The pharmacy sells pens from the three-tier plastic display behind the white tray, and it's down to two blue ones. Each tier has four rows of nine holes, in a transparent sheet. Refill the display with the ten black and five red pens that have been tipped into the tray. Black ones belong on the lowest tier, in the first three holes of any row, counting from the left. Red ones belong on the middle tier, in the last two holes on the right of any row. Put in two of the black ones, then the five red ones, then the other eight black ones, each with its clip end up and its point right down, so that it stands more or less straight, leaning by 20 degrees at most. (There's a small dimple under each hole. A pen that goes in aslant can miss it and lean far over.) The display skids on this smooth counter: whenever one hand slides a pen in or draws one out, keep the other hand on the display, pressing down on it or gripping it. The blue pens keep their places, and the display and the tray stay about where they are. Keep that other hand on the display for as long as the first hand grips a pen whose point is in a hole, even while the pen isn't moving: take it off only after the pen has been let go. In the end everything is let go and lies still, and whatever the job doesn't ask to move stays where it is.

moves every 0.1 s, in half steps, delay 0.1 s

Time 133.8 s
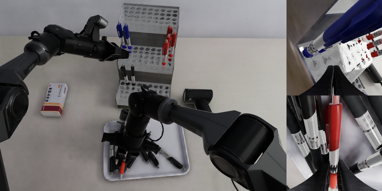C558 R484674306469589468595528485010 L487638380579555527559441445000

R500438500 L496518498
R498416502 L496518498
R496428502 L496518498
R498452502 L498518498
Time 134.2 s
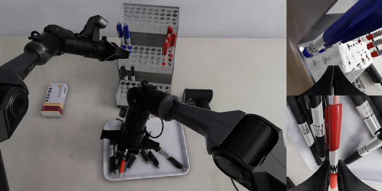C558 R485668306470589467595526485010 L487638380579555527559441445000

R498474500 L498518498
R498482500 L496518498
R498482502 L496518498
R498482502 L496518498
R498484502 L498518498
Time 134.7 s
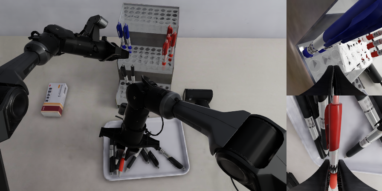C558 R485665306470590467595526485010 L487638380579555527559441445000

R498488502 L498518498
R498494500 L496518498
L496518498
L496518498
